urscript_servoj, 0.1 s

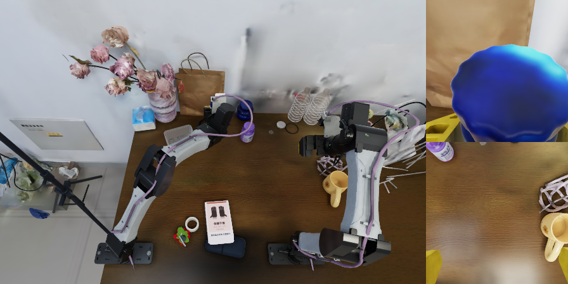R joints -12 78 97 -83 -6 -11, 275 -349 305, 44 1 -90, 1 -100 -1, 94. L joints -40 135 112 -3 -39 -18, 554 -20 176, 94 4 -35, 4 -100 0, 57. Camera -141 16 977, 54 -2 -84, 0 -100 3
servoj([-0.2082, 1.3546, 1.6884, -1.4568, -0.1059, -0.1900]) # right
rq_move(0) # right
servoj([-0.7003, 2.3601, 1.9484, -0.0559, -0.6868, -0.3088]) # left
rq_move(101) # left

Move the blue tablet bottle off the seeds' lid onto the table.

servoj([-0.7120, 2.4665, 2.0075, -0.0375, -0.7702, -0.3609]) # left
rq_move(212) # left
